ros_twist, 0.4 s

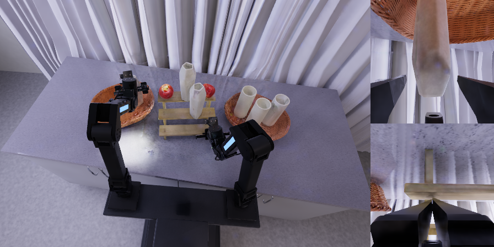R 358 -114 66, 81 15 -57, -18 98 0, 0. L 511 310 196, 84 25 -48, -28 96 0, 83. Camera -190 -5 990, 53 2 -85, 7 -100 2

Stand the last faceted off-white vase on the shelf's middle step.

right_twist: {linear: {x: 0.000, y: 0.000, z: 0.000}, angular: {x: 0.00, y: -0.01, z: 0.00}}
right_gripper: {position: 0.000}
left_twist: {linear: {x: 0.083, y: 0.025, z: -0.028}, angular: {x: 0.00, y: 0.00, z: 0.00}}
left_gripper: {position: 0.080}
